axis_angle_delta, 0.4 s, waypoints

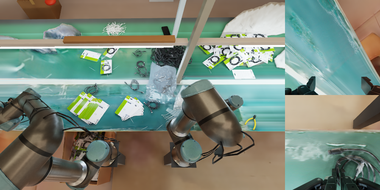R 254 -520 22, 0 0 -100, -2 100 0, 9. L 239 848 242, 29 41 -86, -82 57 0, 88. Camera -97 -4 1089, 46 2 -89, 1 -100 -1

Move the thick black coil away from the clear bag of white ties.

right position: 0.0 0.0 3.5; rotation: -0.91 -0.30 -0.28 0.2; gripper: 0.0
left position: 0.0 0.0 0.0
